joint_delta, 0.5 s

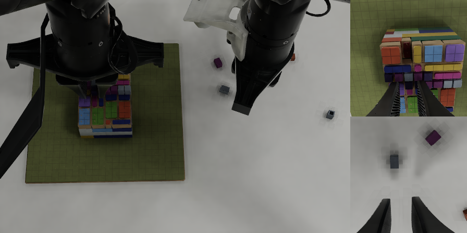R joints 30 114 -71 -3 50 -34, 312 -122 48, -1 0 -100, 92 -40 -1, 17. L joints -38 115 -77 1 56 -39, 295 73 67, -2 0 -100, -1 -100 0, 14. Camera -22 14 680, 41 -6 -91, -4 -100 4

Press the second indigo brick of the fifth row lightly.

R500500500500500500499 L507463536500500504499
